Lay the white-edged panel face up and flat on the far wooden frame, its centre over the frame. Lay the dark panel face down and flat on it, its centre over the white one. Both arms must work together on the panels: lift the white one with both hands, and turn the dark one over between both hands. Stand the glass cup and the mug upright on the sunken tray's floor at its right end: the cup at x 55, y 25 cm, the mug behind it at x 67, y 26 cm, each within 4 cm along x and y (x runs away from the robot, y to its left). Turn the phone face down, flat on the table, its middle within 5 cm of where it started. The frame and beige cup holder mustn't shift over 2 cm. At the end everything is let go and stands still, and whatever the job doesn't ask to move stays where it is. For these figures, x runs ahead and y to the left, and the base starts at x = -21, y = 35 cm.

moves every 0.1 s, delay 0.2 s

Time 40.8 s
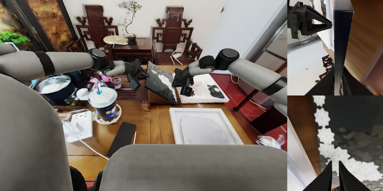C546 R547590363463588528408461502012e616547282 L510574362582551526447585502010e428521285

R515466491492501521508 L496470494492501489491
R509471490491500521509 L497473493491501488491
R508469492491501520506 L499472493491502488491
R507468494492501520509 L499472493491502488491
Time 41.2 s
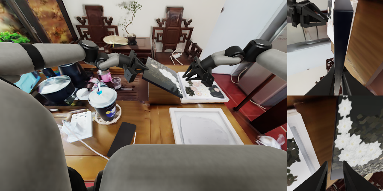C546 R556575358438577518423436509025e620539277 L508563359589542519458591493010e427518284

R506466493493500521507 L499472493492501489491
R506467493492500521509 L499472492492501488491
R506467493492501521506 L498474491491502488491
R506466493492501520508 L498478491490502489491
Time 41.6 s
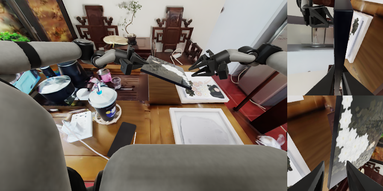C546 R558563354417556508446418519035e620536276 L509553355595530511472594482010e427517283

R507467493492500519506e502498496 L498477491490502489491
R507468493492500519509e502501495 L499475491490502488491
R507469492492500520507 L498475492491501488491
R506474490491500520509 L498475492491501488491
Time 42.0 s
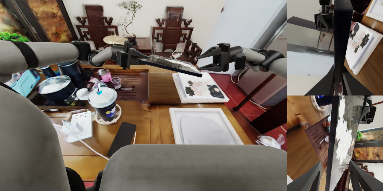C546 R559549351404528502474408530045e621534275 L509544350599516503485594469010e427516282

R506472491491500520506 L497475491490502488491
R504482495495500511500 L499484494494501493491
R502495498e502503496 L499492499
R500500499e502504498 L498496501
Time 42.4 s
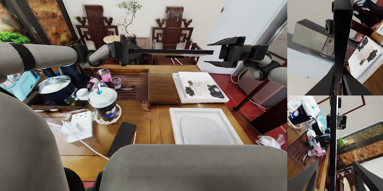C546 R562537347400500500500409541054e621533272 L509537347600502500498590457010e427515281

R500503501 L498497501
R500503501 L498496501
R500502501 L499496502
L500496501
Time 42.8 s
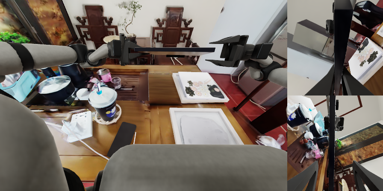C546 R562536347400498500502409541054e622534271 L509536346600502500498590457010e427514281

L500497501
L500497501
hold
hold
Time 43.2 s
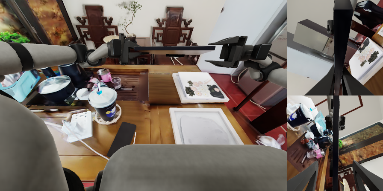C546 R562537347400498500501409542054e622534271 L508535347600501500499590457010e427514281

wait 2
R489499500
R478499500
R472496499
R473495500
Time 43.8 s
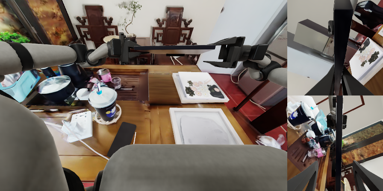C546 R559538347400500500500409542054e622534272 L508535347600501500499590457010e427514281

R484496500501500501460e500507501
R495496500501500501460e501506500
R500499500499500502461
R499500500499500502481
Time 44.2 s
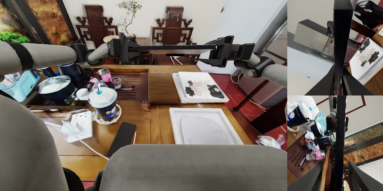C546 R551537347400501500499409540030e622535272 L508535347600501500499590457010e427514281

R499500500499500501490
R500499500499500501490
R500499500499500501490
R500499500494500500490 L500499500495501500491
R500498500489500500490 L500499500489501500491
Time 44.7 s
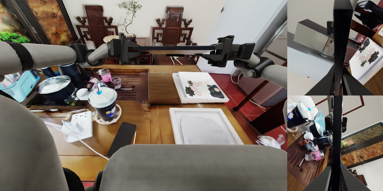C546 R551537347400500500501409541011e622536272 L508535347600501500499590457010e427514280

R501497499484500499491 L500498500484500499491
R501494499481500499491 L501496499480500499491
R501496499479500499491 L501497500478500500491
R501496499478499499491 L501498499477501501491
